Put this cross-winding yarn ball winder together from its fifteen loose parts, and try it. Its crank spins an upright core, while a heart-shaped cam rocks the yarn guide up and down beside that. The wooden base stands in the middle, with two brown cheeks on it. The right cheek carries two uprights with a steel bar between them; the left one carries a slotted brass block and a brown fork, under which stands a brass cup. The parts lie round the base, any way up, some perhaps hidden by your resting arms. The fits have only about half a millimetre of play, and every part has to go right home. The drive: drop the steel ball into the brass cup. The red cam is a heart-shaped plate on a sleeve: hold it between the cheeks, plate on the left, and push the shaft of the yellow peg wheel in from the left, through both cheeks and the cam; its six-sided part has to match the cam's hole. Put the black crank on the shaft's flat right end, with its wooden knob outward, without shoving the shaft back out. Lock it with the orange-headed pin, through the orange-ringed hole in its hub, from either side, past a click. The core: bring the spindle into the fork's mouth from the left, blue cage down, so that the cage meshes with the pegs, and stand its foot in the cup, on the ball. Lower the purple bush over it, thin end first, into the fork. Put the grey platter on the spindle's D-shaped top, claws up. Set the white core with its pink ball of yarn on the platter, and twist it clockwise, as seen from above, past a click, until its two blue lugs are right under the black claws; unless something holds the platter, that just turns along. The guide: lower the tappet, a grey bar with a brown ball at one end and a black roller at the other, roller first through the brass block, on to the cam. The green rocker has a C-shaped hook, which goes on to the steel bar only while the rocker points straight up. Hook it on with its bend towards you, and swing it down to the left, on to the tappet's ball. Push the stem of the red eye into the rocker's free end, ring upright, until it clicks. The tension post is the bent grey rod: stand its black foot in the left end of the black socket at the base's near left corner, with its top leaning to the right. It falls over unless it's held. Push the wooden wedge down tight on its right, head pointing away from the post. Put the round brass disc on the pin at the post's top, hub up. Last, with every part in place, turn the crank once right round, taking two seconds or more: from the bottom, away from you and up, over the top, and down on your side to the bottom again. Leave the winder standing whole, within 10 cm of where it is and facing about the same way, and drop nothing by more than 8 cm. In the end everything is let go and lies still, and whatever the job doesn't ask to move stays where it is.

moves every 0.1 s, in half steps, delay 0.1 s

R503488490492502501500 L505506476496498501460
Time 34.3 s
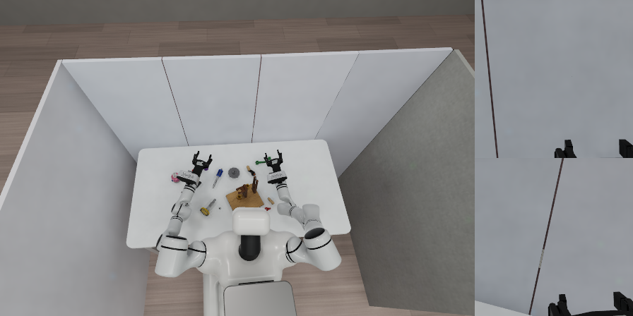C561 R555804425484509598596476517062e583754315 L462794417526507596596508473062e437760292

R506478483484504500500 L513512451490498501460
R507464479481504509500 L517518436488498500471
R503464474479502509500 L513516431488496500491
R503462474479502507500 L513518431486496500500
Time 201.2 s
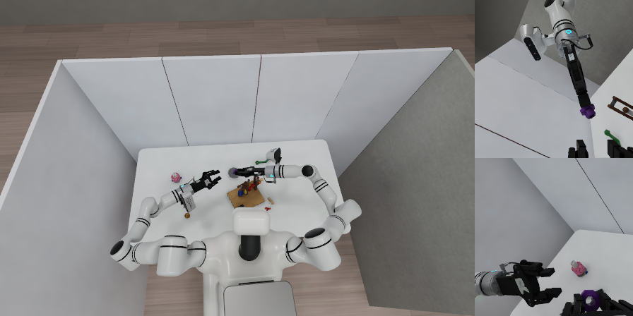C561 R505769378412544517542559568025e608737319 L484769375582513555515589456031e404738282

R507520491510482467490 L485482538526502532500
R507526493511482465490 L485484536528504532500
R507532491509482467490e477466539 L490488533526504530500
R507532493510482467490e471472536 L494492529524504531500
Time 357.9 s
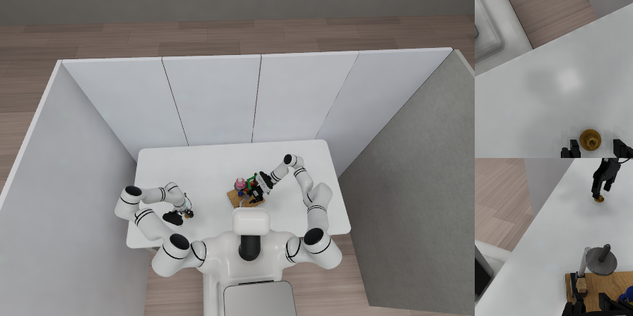C561 R521814358445578471454501589024e584737334 L437833344501600500407501536048e411710322

L500516500
L502516500
L500516500
L502512498
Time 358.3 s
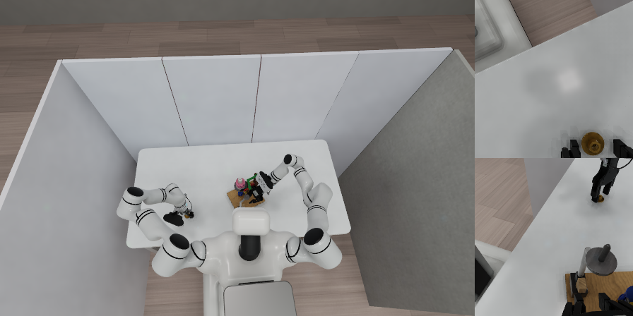C561 R521814358445578471454501589024e584737334 L437836344501600500407501536048e411713322

L500506498
hold
L500500500500498500460
L502500500500498500460
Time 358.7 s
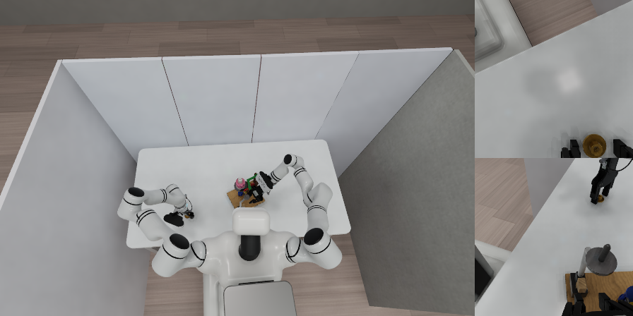C561 R521814358445578471454501589024e584737334 L437837344501600500407501536035e412713322

L502500500500500500466
L500500500500500500486
L500500500500500500487
L500500500500500500487
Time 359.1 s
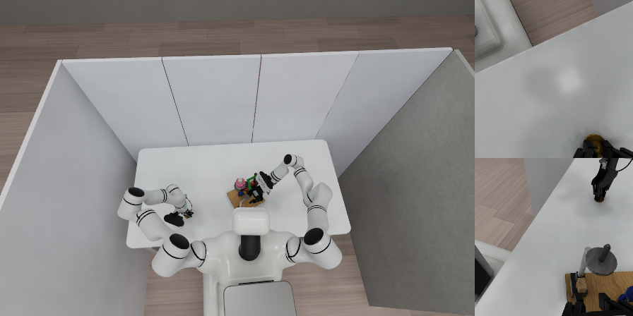C561 R521814358445578471454501589024e585737333 L437837344501600500407501536014e411713322

L500500500500500500487
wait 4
R510490499508494501500 L500490500
R520482499514490500500 L498480500
R537474497522484499500 L500464502
R543468496530478500500 L499454504
R545466496530478500500 L515444506
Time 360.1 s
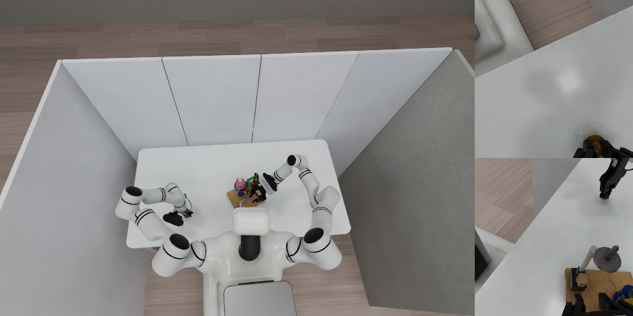C561 R526810358447581476447489584024e592737330 L437832343501600500407501536014e411710322

R543468496528480500500 L531440508
R531478498520486499500 L531454508
R524480499518488500500 L537462509
R524478499520486501500 L549462509
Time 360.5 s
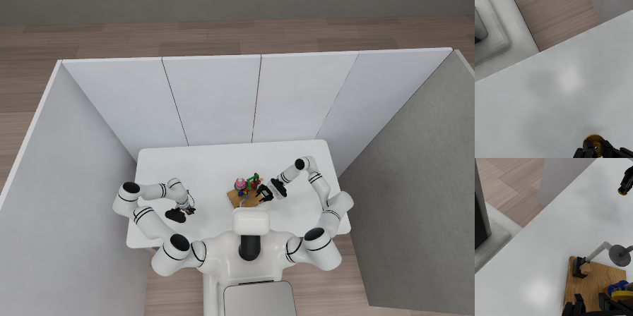C561 R533804358449585484437476573024e602736325 L443823344501600500406501535014e412703324

R528478500522486501500 L563460513502500500490
R524478501522486501500 L563460509
R522480501520488499500 L563460509
R518480500522486499500 L563458511
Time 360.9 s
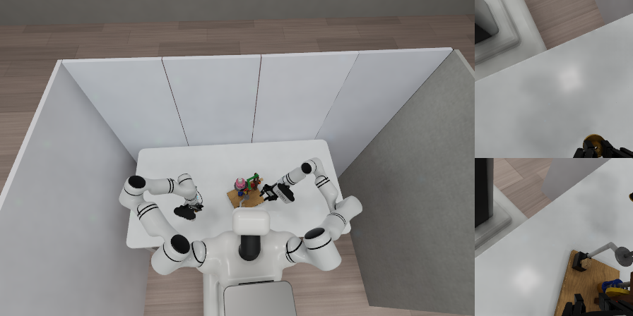C561 R538800357450586492430465562024e608735320 L454815346500600500406500534014e417700329

R512488500514490500500 L540474505
R510488499512492500500 L542474506500500500490e520498513
R510486501518488500500 L550466505
R512484500522486501500 L567460511
